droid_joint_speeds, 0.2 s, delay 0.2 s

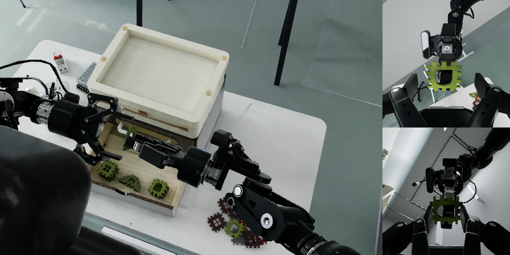R joints 76 -53 -2 107 -48 10 40, 297 -1 455, 7 100 4, -58 0 82, 47. L joints -94 57 19 -109 -59 -41 17, 296 16 455, 4 -100 -8, -82 1 -57, 86. Camera 7 -235 1115, 47 17 -86, 35 -94 0

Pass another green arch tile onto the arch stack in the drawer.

[0.00, 0.00, 0.00, 0.00, 0.00, 0.01, 0.00, 0.60, -0.12, 0.05, 0.00, 0.02, -0.10, 0.10, 0.16, 0.57]
